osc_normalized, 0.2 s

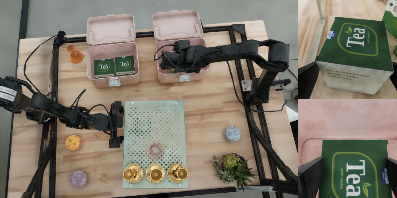R 196 -149 79, 58 0 -81, 0 -100 0, 66. L -86 84 58, -7 -87 -49, -100 8 1, 79. Camera -258 20 1020, 28 -1 -96, -9 -100 -1

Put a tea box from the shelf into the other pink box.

[0.004, -0.004, -0.005, 0.000, 0.000, 0.000, -0.38, 0.004, 0.003, -0.005, 0.006, 0.002, 0.004, -1.00]
